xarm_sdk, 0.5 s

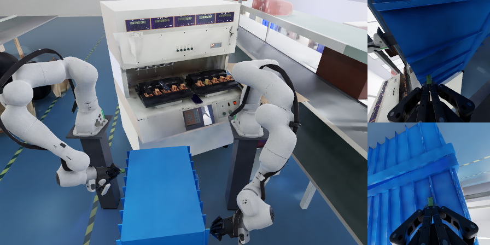R -516 -213 -302, 12 80 -59, -98 20 7, 0. L -220 266 -182, 54 -75 -37, -6 41 -91, 0. Camera -1183 -102 800, 83 1 -55, 1 -100 0
right.set_servo_cartesian([-516.3, -213.1, -302.4, 173.6, 53.5, -106.5])
right.set_gripper_position(2)
left.set_servo_cartesian([-220.2, 265.9, -181.6, -112.3, 10.4, -148.5])
left.set_gripper_position(4)

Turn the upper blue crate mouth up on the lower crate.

right.set_servo_cartesian([-520.0, -208.3, -302.5, 173.8, 53.3, -107.8])
right.set_gripper_position(0)
left.set_servo_cartesian([-209.7, 263.8, -180.6, -111.9, 10.2, -150.0])
left.set_gripper_position(0)
